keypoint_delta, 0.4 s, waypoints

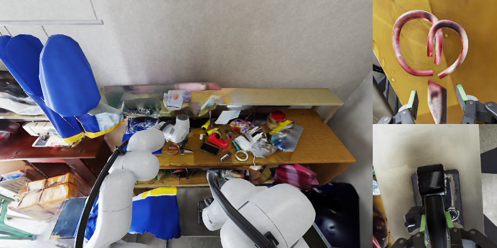R 203 1065 341, 17 98 7, -3 7 -100, 32. L -36 1040 739, -1 100 0, 15 1 99, 67. Camera 1087, -1 72 70, 100 1 0

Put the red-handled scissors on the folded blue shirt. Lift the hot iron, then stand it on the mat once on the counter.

R529426519497503472500498535 L458459506496499461508500539
